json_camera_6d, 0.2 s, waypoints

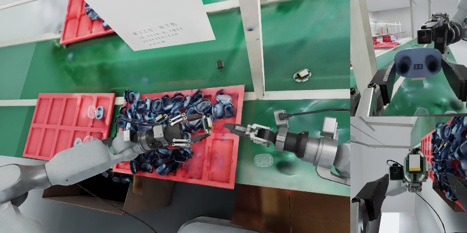R 152 34 638, -85 -19 49, 45 24 86, 75. L 90 27 673, 89 -25 -37, 12 93 -34, 55. Camera 861, -36 -27 -89
{"right": {"position": [0.152, 0.034, 0.638], "rotation": [0.277, -0.954, 0.117, 0.449, 0.236, 0.862], "gripper": 0.075}, "left": {"position": [0.090, 0.027, 0.673], "rotation": [-0.433, -0.257, -0.864, 0.121, 0.933, -0.339], "gripper": 0.055}}

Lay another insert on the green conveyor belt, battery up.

{"right": {"position": [0.150, 0.035, 0.637], "rotation": [0.275, -0.955, 0.113, 0.458, 0.234, 0.858], "gripper": 0.076}, "left": {"position": [0.088, 0.022, 0.673], "rotation": [-0.435, -0.255, -0.863, 0.131, 0.931, -0.341], "gripper": 0.043}}
